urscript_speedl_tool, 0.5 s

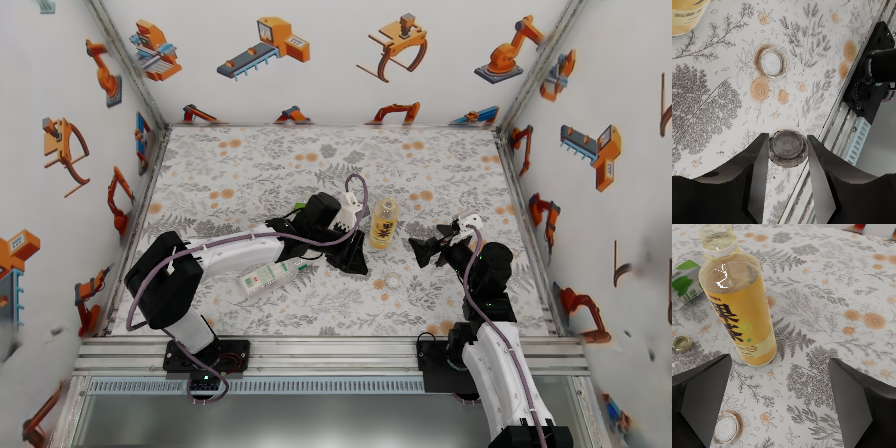R 231 786 422, -48 14 86, 87 6 48, 81. L 71 831 358, 81 59 5, 47 -59 -65, 31. Camera 945, 1 87 50, 100 -1 0

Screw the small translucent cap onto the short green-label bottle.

speedl(in_tool([0.124, -0.195, -0.004, 0.72, 0.27, -0.17]), a=5) # right
rq_move(98) # right
speedl(in_tool([0.095, 0.061, -0.093, -0.73, 0.42, -1.04]), a=5) # left
rq_move(184) # left
